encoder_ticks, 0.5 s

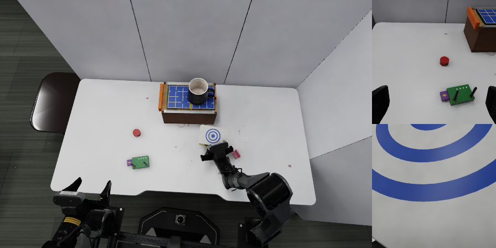R joints 37 111 -27 16 -48 -4, 343 -113 68, 80 33 -50, 37 -93 -2, 25. L joints -3 0 -27 0 60 -3, 113 298 259, 87 -4 -49, -2 -100 5, 100. Camera 52 -18 996, 37 3 -93, 7 -100 0
2465,3316,1737,2227,1499,2005,25,2019,2046,1737,2047,2732,2013,100

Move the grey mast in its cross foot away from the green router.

2178,3252,1666,2138,1574,2021,0,2019,2046,1737,2047,2732,2013,100
